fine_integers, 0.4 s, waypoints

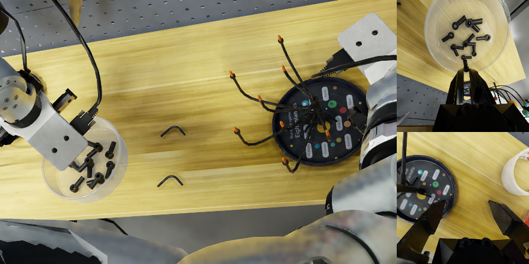R 333 -163 17, 43 24 -87, 59 -80 7, 82. L 258 267 55, 9 14 -99, -81 59 2, 10. Camera -15 -215 697, 37 37 -85, 15 -93 -33
33262,-16267,1654,-28003,-9495,-7554,8180,25799,26659,5495,-13496,26737,1345,971

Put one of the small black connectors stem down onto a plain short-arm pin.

32926,-16392,1349,-28124,-9398,-7339,8180,25622,11646,8499,-12934,27068,1408,318
